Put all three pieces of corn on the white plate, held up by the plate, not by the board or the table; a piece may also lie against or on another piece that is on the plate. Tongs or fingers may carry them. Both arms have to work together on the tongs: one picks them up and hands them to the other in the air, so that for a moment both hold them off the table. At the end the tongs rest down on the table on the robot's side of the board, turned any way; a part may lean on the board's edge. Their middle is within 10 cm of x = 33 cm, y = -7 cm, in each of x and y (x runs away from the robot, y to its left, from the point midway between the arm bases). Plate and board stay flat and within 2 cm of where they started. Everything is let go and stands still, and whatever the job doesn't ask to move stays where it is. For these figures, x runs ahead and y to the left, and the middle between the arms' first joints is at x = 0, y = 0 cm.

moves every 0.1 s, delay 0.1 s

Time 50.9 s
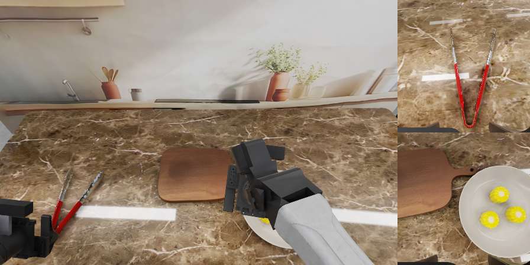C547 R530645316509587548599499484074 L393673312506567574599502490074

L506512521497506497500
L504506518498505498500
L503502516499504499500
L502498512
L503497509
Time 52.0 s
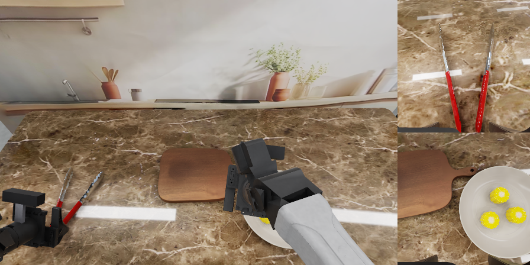C547 R530645317509587549599499484074 L395677318513569571599498484073

hold
hold
hold
hold
L499498501
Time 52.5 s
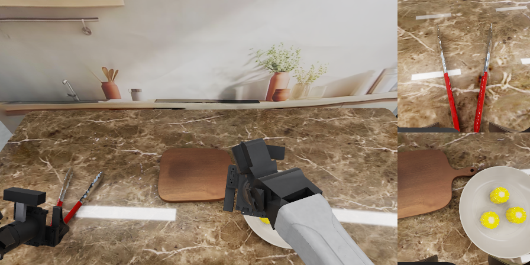C547 R530645317509587549599499484074 L395677318513570570599498484073

L499498501
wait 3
L500499500500500500460
L500499500500500500460
L499499500500500500460
L500500500500500500461
L500500500500500500480
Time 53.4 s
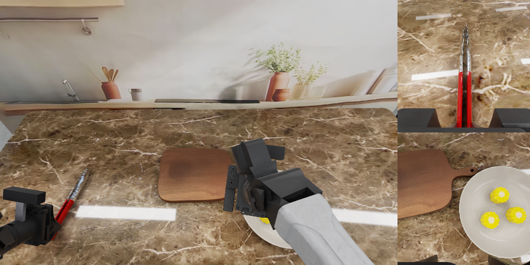C547 R530645317509587549599499484074 L395677318514570570599498483020

L500500500500500500481
L500500500500500501481
L500500500500500501481
R490501496497506506500 L500488500503500503490
R479502492494512511500 L500476500505500505490
R470503488491519516500 L509460498509501507490
R465505483488523518500 L518447496512503510490
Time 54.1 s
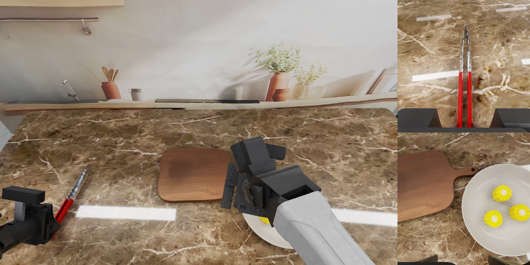C547 R526644317506588547597506476074 L395672319512568573599501483019

R465507480485526518500 L541458489510508507490
R467507479483528518500 L559474484505512504490
R467507478482530516500 L571495479499516500490
R467507477481530515500 L576507475496518498490
R466507477480531513500 L574510474495519498490
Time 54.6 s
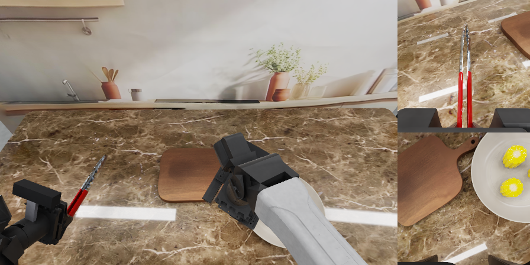C547 R511646313499595531579520442074 L421659314524561575592510463019

R467507477479531511500 L574509474495520498490
R468508477479532509500 L573506475495522498490
R470508476478532507500 L572506476495523499490
R474508477480529504500 L571507474494525499490
R478508479482525502500 L571509473493526499490
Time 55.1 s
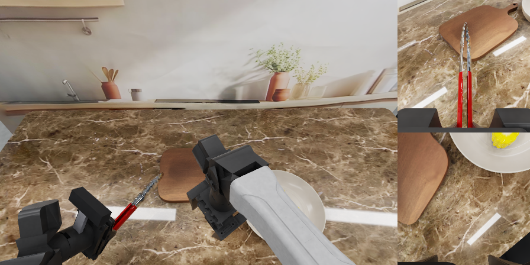C547 R500648308495599513555513418074 L449659308546564562576507436019

R487506484487517501500 L566509474492525500490
R495504488491511500500 L562507476492524500490
R499502492495506500500 L552504482493521500490
R500501494497504499500 L544501489495518500490
R500501495497502499500 L533499493497513500490
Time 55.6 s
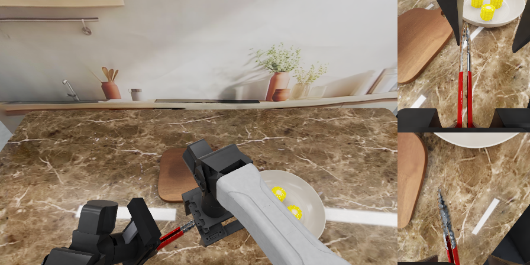C547 R497649306495600505543507410074 L474661299562569536550500413019

R500501495497502499500 L526499495498510500490
R500501495 L515499497499506499490
R499501496 L507500500
R499501498 L502499501
L501499501
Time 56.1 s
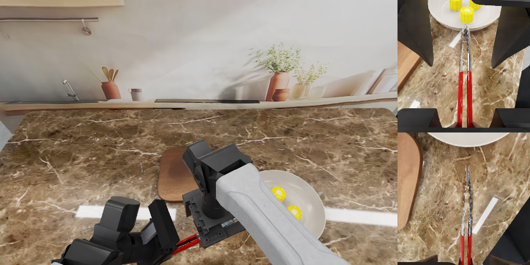C547 R497649304496600503542504409074 L480661297565570530542499409019

L501499501
L502499501
L501499502
L501499502
L501499502
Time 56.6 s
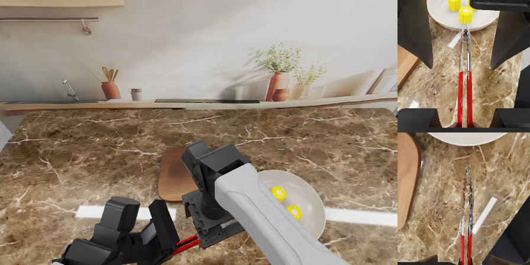C547 R497649304496600502542504409074 L481662297566570529542498409019

L501499502
L500499502
L500499502
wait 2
R496509498499499500500
R492518495498499499500
R489527493497500498500
R488534491496500497500
R490533493496501497500
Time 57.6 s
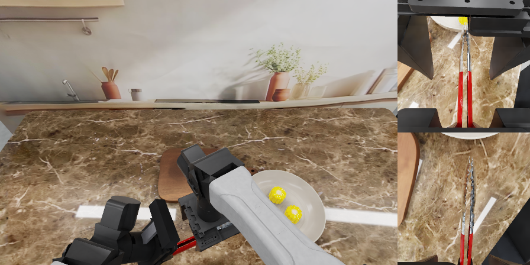C547 R494654302497600500544501410074 L481661297566569529541498409019

R491528496
R494521498
R496517498
R498513499
R500510499
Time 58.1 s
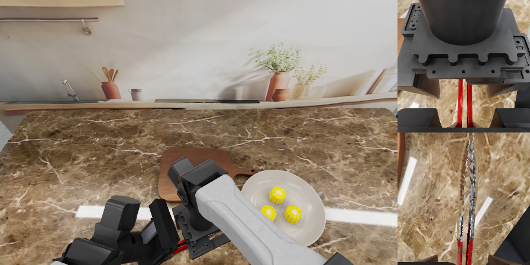C547 R491661301498600499543499410074 L481661297566569529541498409019

R501508499
R501508498
R502507497499501499460
R502507497499501499460
R502506497499501499460
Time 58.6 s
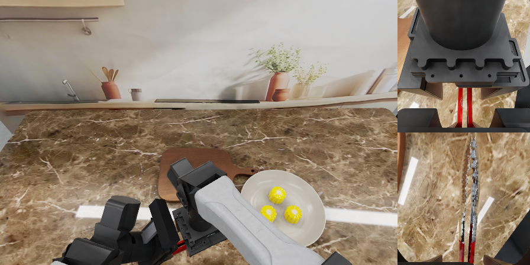C547 R490662301498600499542499409039 L481661297566569529541498409019

R501503499500500499462
R500501501501500500479
R500501500500500500481
R500500500500500500481
R500500500500500500481
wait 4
L500499499499500500537
L500499499500500500537
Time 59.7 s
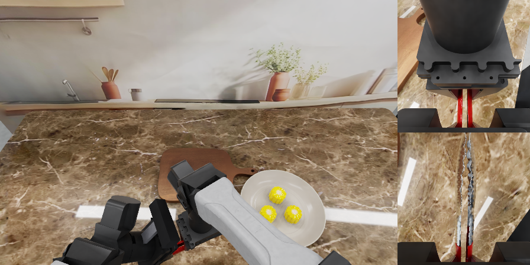C547 R491663301498600498542499409020 L481661297566569529541499409032

L500499499500500500533
L499501498499499501512
L499502498
L498502499
L498502499
